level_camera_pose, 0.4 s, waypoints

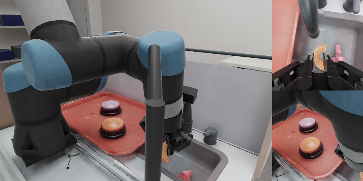R 77 309 390, 12 94 32, 83 8 -55, 19. Camera 404, 0 36 93, 100 0 0
R519577347512594532583508445019

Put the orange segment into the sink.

R520581349512594532583508445000
